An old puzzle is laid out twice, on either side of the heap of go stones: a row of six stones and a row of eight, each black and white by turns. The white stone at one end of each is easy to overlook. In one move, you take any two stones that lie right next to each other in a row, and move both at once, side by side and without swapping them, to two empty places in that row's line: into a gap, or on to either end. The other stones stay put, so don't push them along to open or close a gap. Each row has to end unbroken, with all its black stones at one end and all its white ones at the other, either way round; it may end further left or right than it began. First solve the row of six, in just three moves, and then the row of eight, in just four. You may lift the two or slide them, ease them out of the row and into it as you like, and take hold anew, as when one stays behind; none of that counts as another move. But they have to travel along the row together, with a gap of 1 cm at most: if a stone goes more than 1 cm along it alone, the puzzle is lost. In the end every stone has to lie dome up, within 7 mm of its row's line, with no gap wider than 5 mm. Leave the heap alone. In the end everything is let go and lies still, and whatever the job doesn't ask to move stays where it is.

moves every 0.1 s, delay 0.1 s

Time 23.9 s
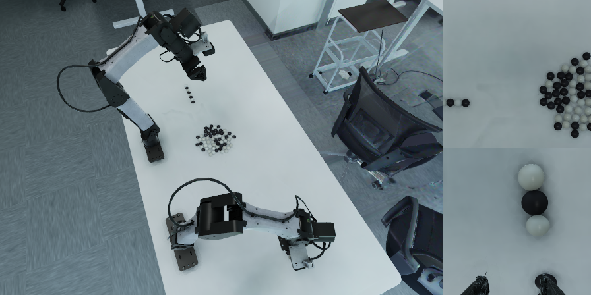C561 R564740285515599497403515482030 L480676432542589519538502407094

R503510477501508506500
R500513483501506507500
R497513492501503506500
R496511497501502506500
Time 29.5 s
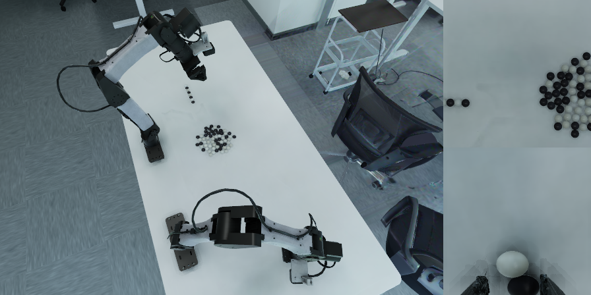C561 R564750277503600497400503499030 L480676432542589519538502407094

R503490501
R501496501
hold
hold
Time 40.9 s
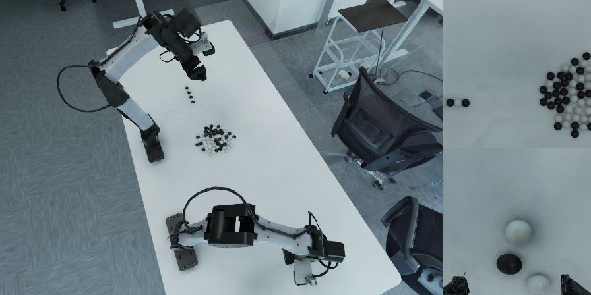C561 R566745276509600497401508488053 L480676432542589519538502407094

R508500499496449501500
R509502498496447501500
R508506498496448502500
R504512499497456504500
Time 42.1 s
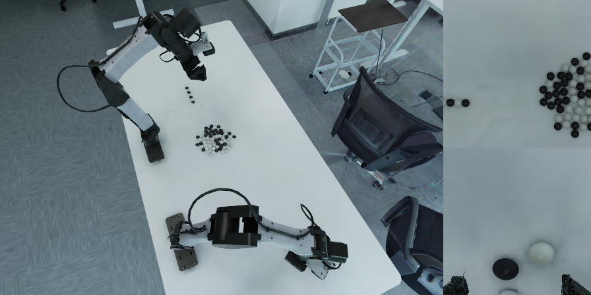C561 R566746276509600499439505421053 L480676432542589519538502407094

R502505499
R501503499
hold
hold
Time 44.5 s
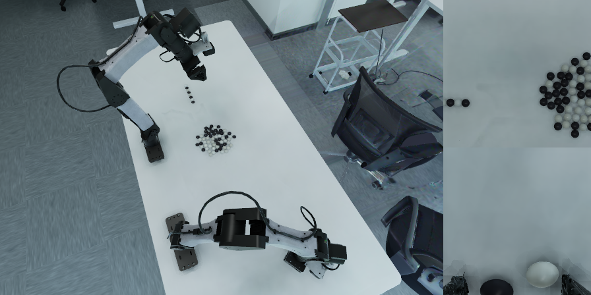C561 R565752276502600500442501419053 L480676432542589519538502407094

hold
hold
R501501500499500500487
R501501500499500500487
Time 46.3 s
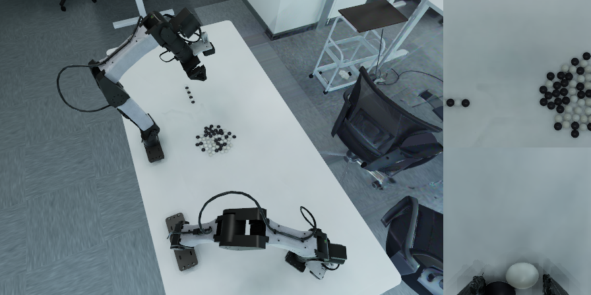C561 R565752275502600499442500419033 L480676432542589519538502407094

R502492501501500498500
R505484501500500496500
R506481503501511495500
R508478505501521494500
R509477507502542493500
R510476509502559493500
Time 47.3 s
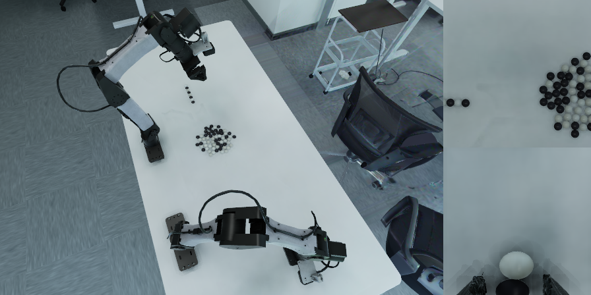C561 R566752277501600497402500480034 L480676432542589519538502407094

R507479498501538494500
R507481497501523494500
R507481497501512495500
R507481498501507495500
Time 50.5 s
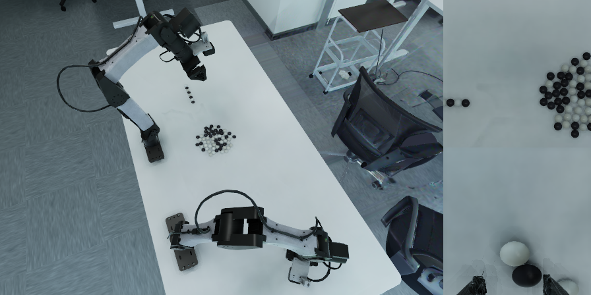C561 R568749276503600497403504526034 L480676432542589519538502407094

R496515499500501504500
R496515500500501504500
R496514500500501504500
R497512500500500503500
R498507499
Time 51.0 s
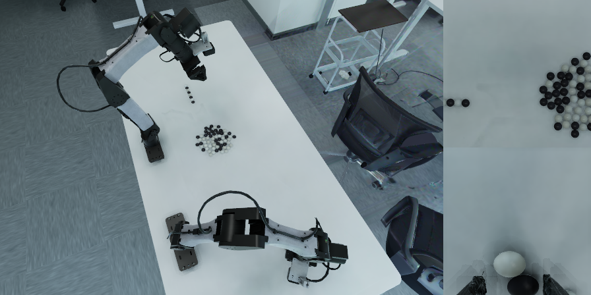C561 R568751276501600497404501526034 L480676432542589519538502407094

R500502499
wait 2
R502493499499500498500
R505485499499500496500
R506481501499500495500
R507477503499500493500
R507477506499500493500
R508476508499500493500
R507477503499500493500
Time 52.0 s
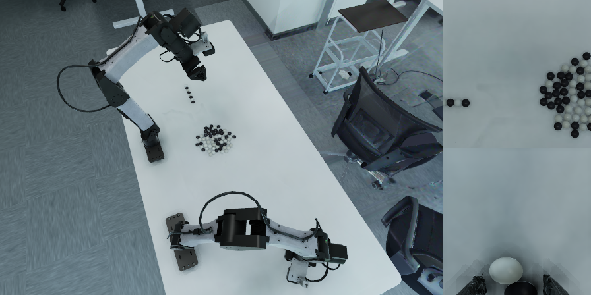C561 R567752276500600497404501527034 L480676432542589519538502407094

R507479501499500494500
R506480500499499494500
R505482498499499495500
R505482499499499495500
R506482500499499495500
R506482501499499495500
R506482501499499495500
R506482501499499495500
R506482501499499495500
R506482500499499495500
R505484500499499495500
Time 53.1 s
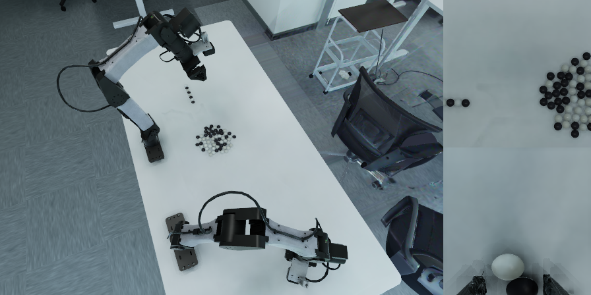C561 R568751275501600497404502528034 L480676432542589519538502407094

R503490499499499497500
R501498500
R500503499
R499503499
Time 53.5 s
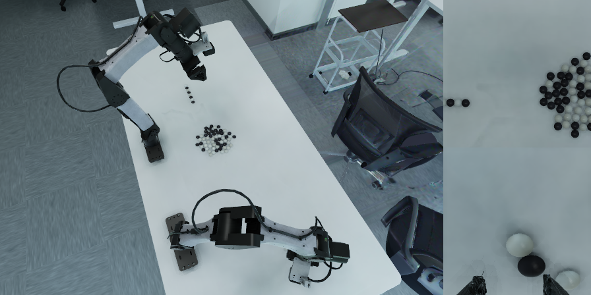C561 R569746275505600497404506527034 L480676432542589519538502407094

R499503499
R499503499
R499503500
R499503500
R499503499
R499503500
R499503500
R498507499500500502500
R497511499
R496514499501500504500
R495518499501500505500
R494519499501500505500
R494521500501500506500
R495519501501500505500
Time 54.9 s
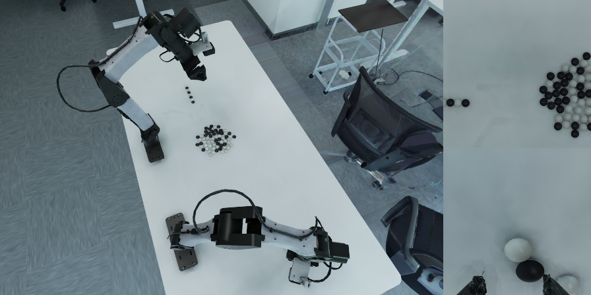C561 R569747275504600496404505526034 L480676432542589519538502407094

R495518501501500505500
R495516500501500504500
R496514500501500504500
R496514500501500504500
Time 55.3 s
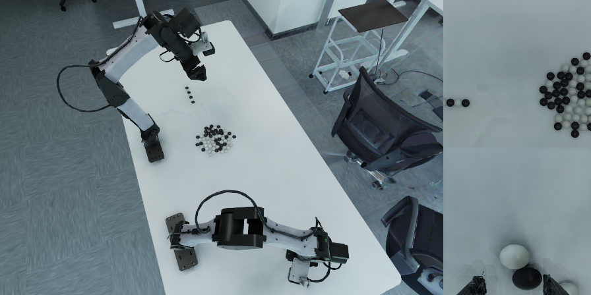C561 R568749275503600497404504526034 L480676432542589519538502407094

R496514500501500504500
R496513500501501504500
R497511500
R499505500
hold
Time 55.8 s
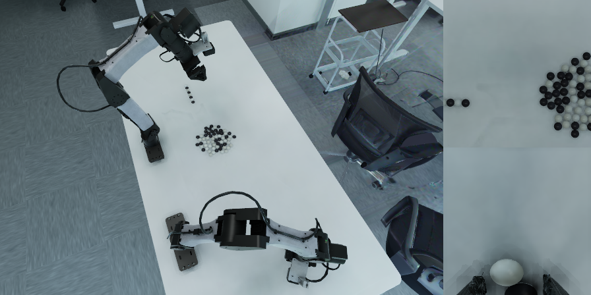C561 R567752275500600497403501526034 L480676432542589519538502407094

hold
R499501500500501500478
R499501500500501500478
R499501501500500500488
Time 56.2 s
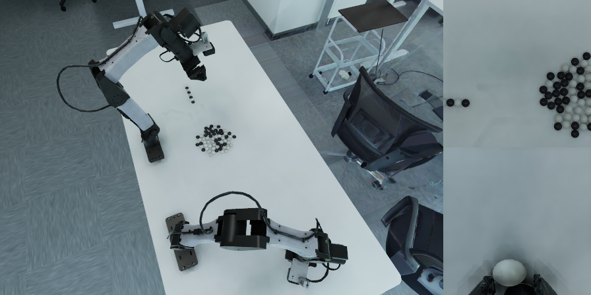C561 R568752275500600497403501526019 L480676432542589519538502407094

hold
R500495500500500499500
R502488500500500497500
R505478503499500494500
R508468505499500491500
R510461506499500489500
R511455506499501488500
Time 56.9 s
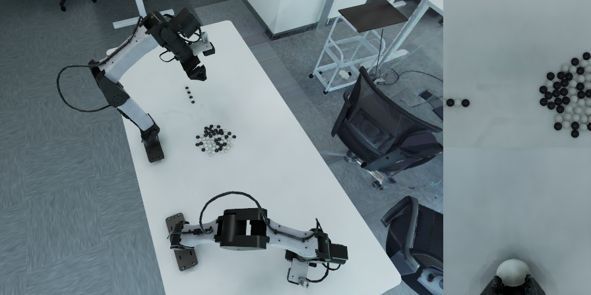C561 R568751275501600497404502526015 L480676432542589519538502407094

R509460505499500489500
R507469505499500491500
R505476505500500493500
R504479506500500494500
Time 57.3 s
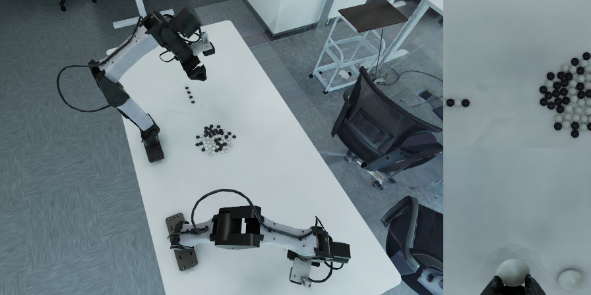C561 R570746275506600496404507527015 L480676432542589519538502407094

R504479506500500494500
R504479506500499494500
R504481505500499495500
R503487504500499496500
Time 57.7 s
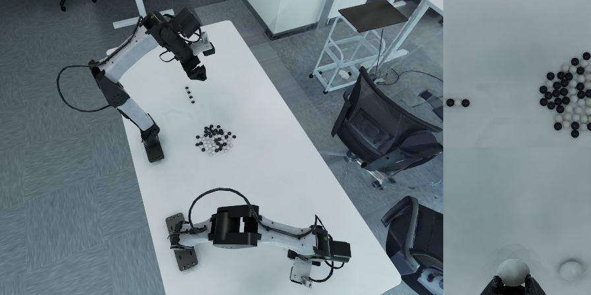C561 R570743275509600496404510527015 L480676432542589519538502407094

R501496503
R499502501
R499503501
hold
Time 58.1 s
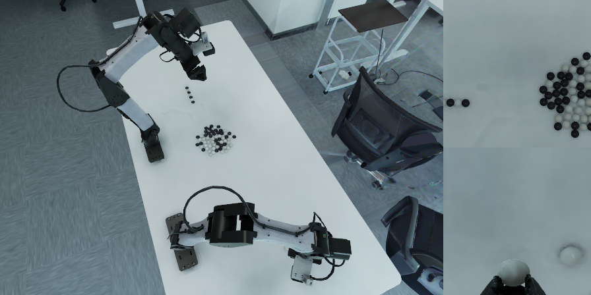C561 R570740276511599496404512527015 L480676432542589519538502407094

R502500500
R503500500
R502500500
R502500500
R502500500
hold
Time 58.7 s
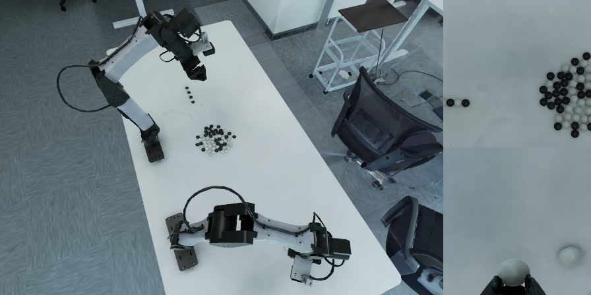C561 R570740276511599496404512527015 L480676432542589519538502407094

hold
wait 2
R494500508499491500500
R489499515498481500500
R482500524496464500500
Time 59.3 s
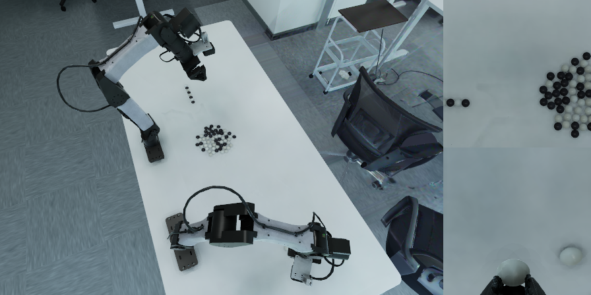C561 R569741277511599496404512524015 L480676432542589519538502407094

R481499528495452499500
R483506524496451501500
R486513518496456503500
R491516508497470503500
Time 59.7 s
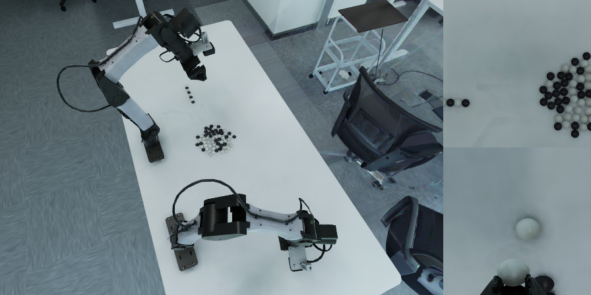C561 R562742286510599498402509484015 L480676432542589519538502407094

R494517503498482504500
R497512499499490503500
R499510499499494502500
R498510499499496503500
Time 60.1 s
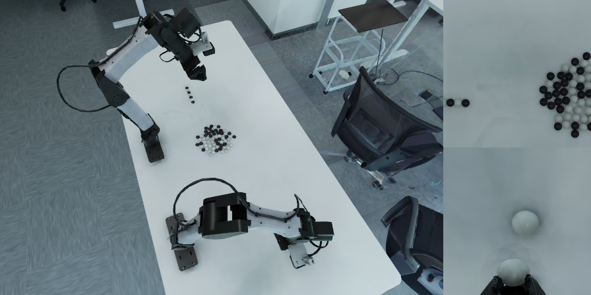C561 R560744288509600498406508467015 L480676432542589519538502407094

R498510499499497503500
R498510499499497503500
R498510499499498503500
R498510499500498503500
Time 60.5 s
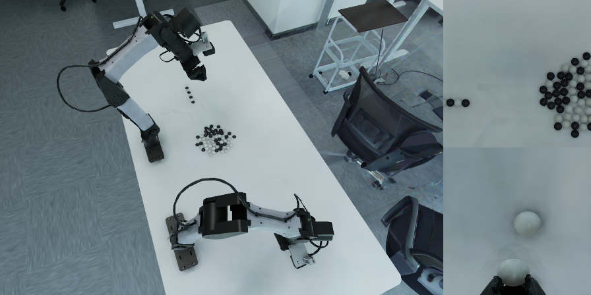C561 R560745288509600498407508465015 L480676432542589519538502407094

R498509499
R499506499
R500502499
hold
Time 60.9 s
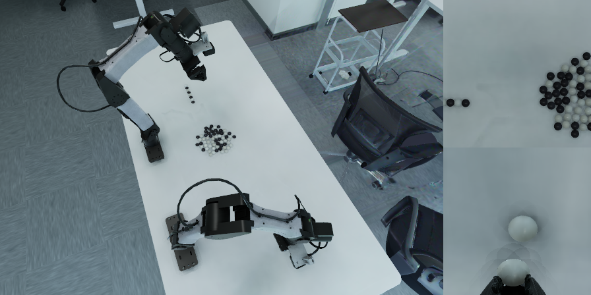C561 R559747288507600498407506463015 L480676432542589519538502407094

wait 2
R500503499500501501500
R498506500
R498509500500501503500
R497510500
R497509500500501503500
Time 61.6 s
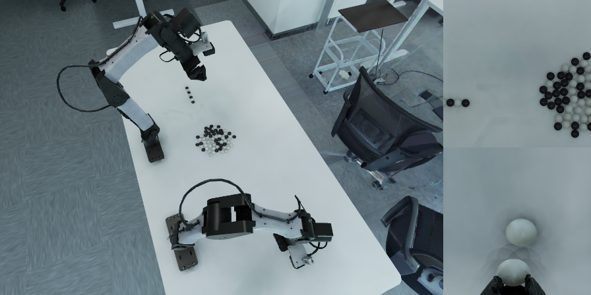C561 R559749288505600498407504463015 L480676432542589519538502407094

R497507500
R498505500500501502500
R498504500
R498504500
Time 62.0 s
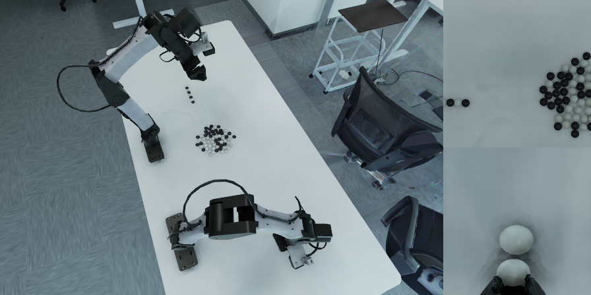C561 R559751288503600498407502463015 L480676432542589519538502407094

R498502500
hold
hold
hold
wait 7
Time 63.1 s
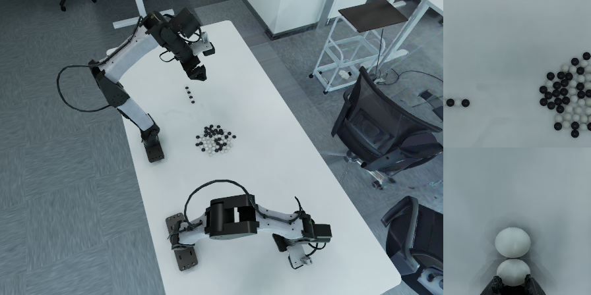C561 R558752288502600498407502463015 L480676432542589519538502407094

R500499500500500500512
R500499500500500500512
R500499500500500500508
hold
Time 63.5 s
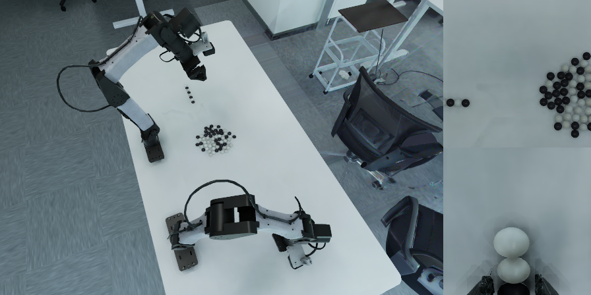C561 R558752288502600498407502463025 L480676432542589519538502407094

R502493500500500498500
R505486500500500496500
R507476500500500493500
R510466500500501490500
R512467495500501490500
R513471490500502492500
R510484487500502496500
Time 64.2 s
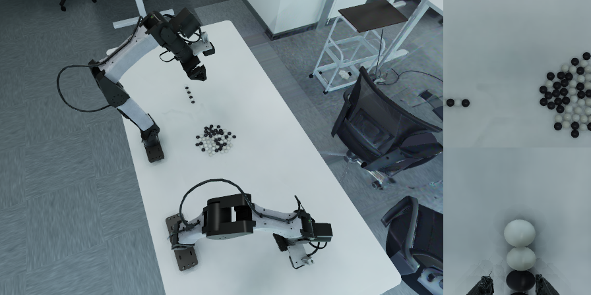C561 R559748288506600498407505464026 L480676432542589519538502407094

R510491485499502498500
R508495488500501499500
R504500493500500501500
R502501496
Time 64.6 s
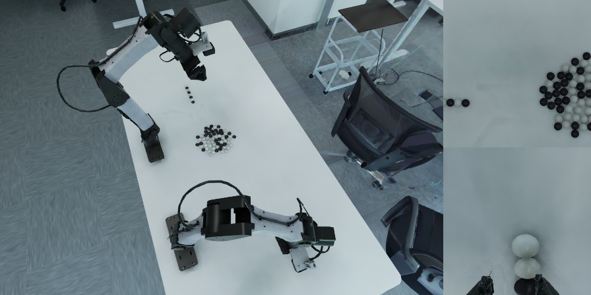C561 R561747285508600498406507466026 L480676432542589519538502407094

R502499497
R503496497
R503494497
R504494497
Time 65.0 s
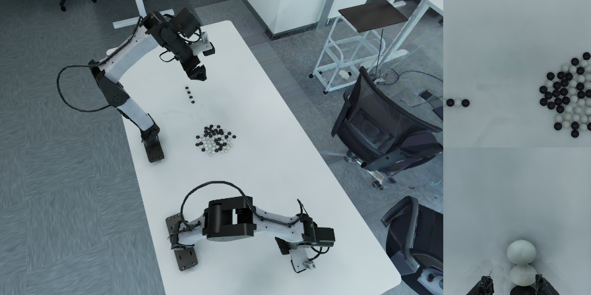C561 R561748285507600498406506467026 L480676432542589519538502407094

R503494497
R502496497
R498499498
R497500499
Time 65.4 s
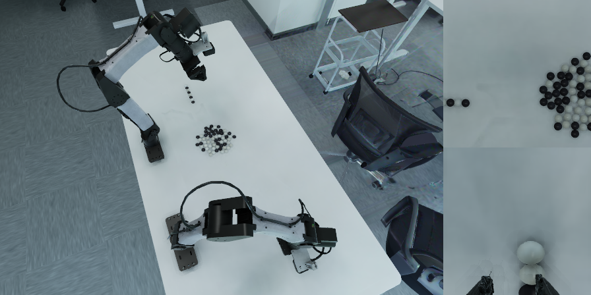C561 R562747285508600498406507466026 L480676432542589519538502407094

hold
hold
hold
hold
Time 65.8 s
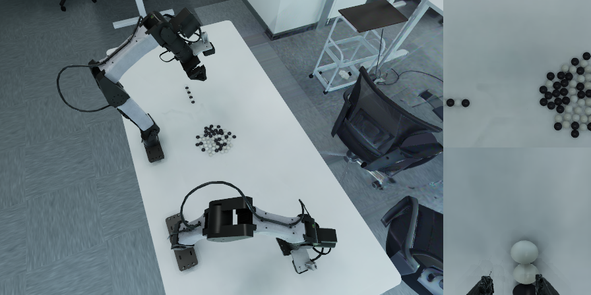C561 R561747284507600498406506466026 L480676432542589519538502407094

hold
R500504499500500501500
R498508498500500502500
R497511498500500503500
R496512498500500503500
R497510499500500503500
R497508499
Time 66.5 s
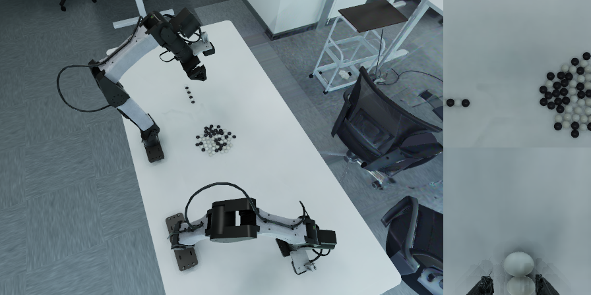C561 R561750284503600498406503466026 L480676432542589519538502407094

R498506500
R498504500500500501500
R498504500
R499504500
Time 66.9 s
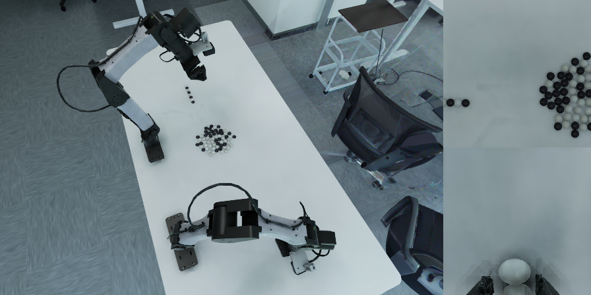C561 R560751284502600498406501465026 L480676432542589519538502407094

R499503500
R499502500
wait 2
R502493499500500498500
R505485499499500495500
R506481502499500494500
R507477505499500493500
R507476508499500493500
R507476509500501492500
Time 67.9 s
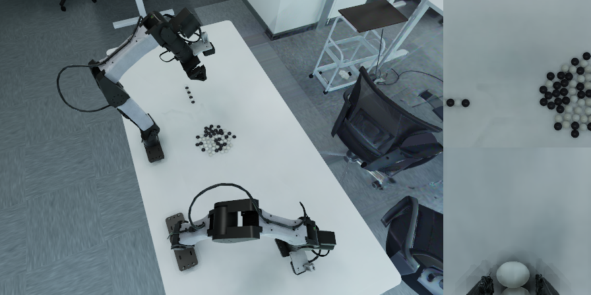C561 R560752284502600498406501465026 L480676432542589519538502407094

R506478506500501493500
R505481503499501494500
R504485501500501495500
R503487500500501496500
